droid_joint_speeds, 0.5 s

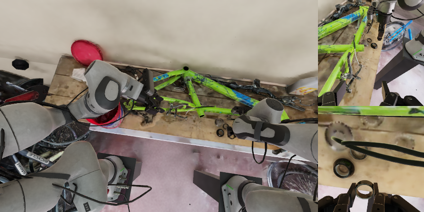R joints 4 0 4 -164 11 150 -9, 284 -298 47, -24 6 -97, 10 -99 -9, 34. L joints -58 -38 47 -161 -31 139 75, 334 121 267, -7 -73 -68, -92 -21 33, 65. Camera 103 100 1007, 29 4 -96, 15 -99 0

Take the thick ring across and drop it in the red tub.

[0.19, 0.01, -0.03, 0.35, 0.86, -0.62, -0.29, 1.00, -0.60, 0.06, 0.41, 0.07, -0.37, 0.09, 0.53, 0.26]
